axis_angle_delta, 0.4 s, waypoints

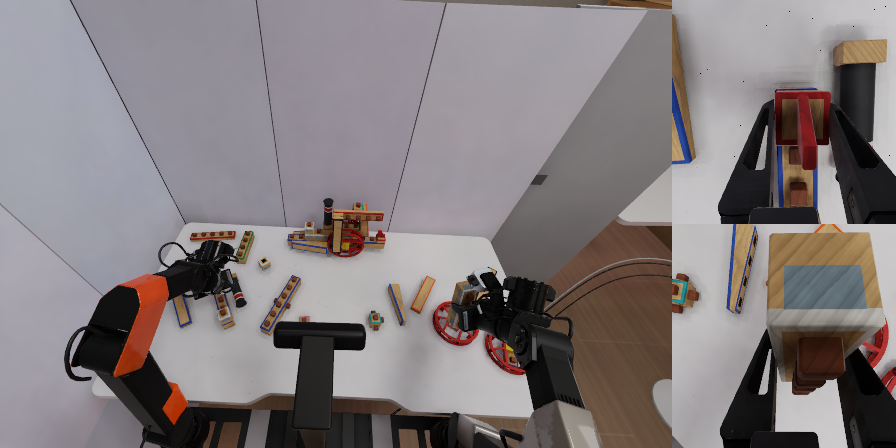R 240 -332 193, 68 18 -71, 25 -97 0, 31. L 338 332 66, 43 25 -87, 48 -88 -1, 31. Camera -100 -13 808, 70 -1 -72, 3 -100 4

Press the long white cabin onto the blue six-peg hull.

right position: 0.0 0.0 0.0; rotation: 0.76 0.42 0.50 0.4; gripper: 0.0
left position: -0.1 0.2 -0.5; rotation: -0.41 -0.40 0.82 1.3; gripper: 0.0
